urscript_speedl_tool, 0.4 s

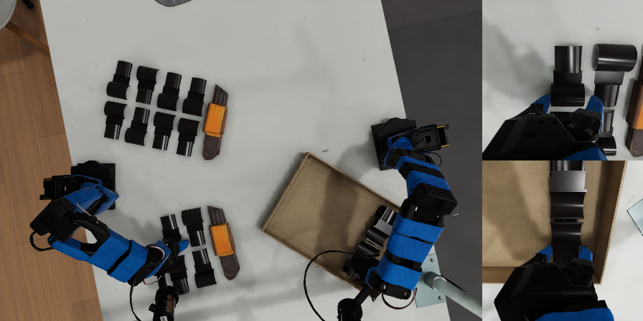R 244 679 -199, 0 100 0, 86 0 -51, 41. L -157 690 -171, 1 100 -1, 97 -1 23, 48. Camera 710, -1 100 2, 100 1 0

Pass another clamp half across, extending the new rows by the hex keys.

speedl(in_tool([0.004, 0.001, 0.002, 0.00, 0.01, 0.00]), a=5) # right
rq_move(215) # right
speedl(in_tool([0.008, 0.000, -0.026, 0.00, 0.00, 0.00]), a=5) # left
rq_move(151) # left
